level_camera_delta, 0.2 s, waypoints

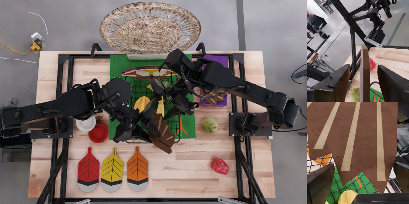R 21 611 46, -65 40 -65, -75 -50 43, 67. L 2 542 -32, 73 33 -60, -66 57 -49, 30. Camera 920, 1 99 13, 100 -1 0

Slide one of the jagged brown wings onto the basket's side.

R500500500500500500459 L500500500500500500496
